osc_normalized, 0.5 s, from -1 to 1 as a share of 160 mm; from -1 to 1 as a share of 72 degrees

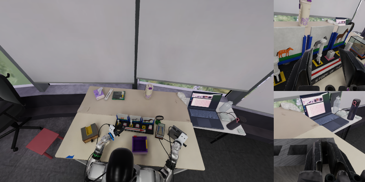R 310 -442 138, 76 -60 -26, -62 -78 0, 9. L 330 63 144, 76 -64 -5, -62 -75 22, 40. Camera -56 -62 1019, 67 3 -74, 8 -100 3

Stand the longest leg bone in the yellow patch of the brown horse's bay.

[-0.003, -0.001, 0.387, -0.005, 0.000, 0.003, 1.00, -0.166, -0.286, 0.393, -0.133, 0.083, -0.412, 0.00]
